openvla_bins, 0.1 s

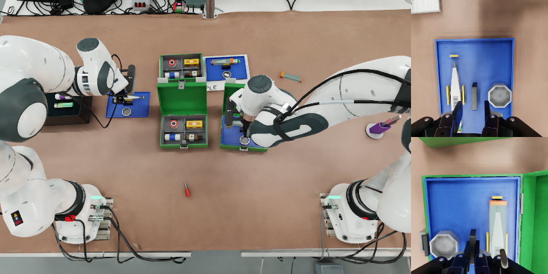R 171 -31 1042, 3 35 94, 8 -93 35, 9. L -368 -173 1102, 2 34 94, 0 94 -34, 33. Camera 1034, -1 -35 -94

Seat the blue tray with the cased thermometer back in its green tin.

128 128 128 128 128 128 7 128 128 128 128 128 128 96
